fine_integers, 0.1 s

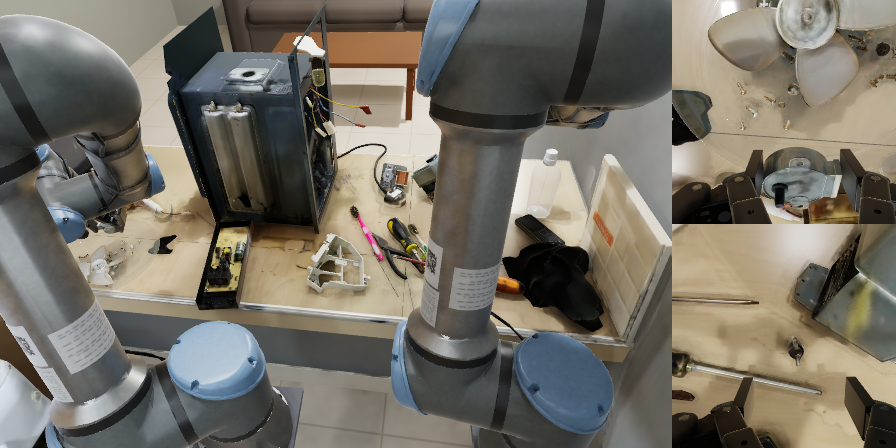R 554 -196 83, 1 0 -100, 100 0 1, 64. L 405 632 69, 40 6 -91, -9 100 3, 54. Camera -334 -11 746, 74 12 -66, 10 -99 -7
55408,-19600,8347,22181,22207,141,6420,40462,63195,6910,-1069,27196,685,5358

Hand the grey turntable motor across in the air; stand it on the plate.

55705,-20015,6834,22217,22193,32,6387,41126,67876,4644,-3674,26345,983,1326
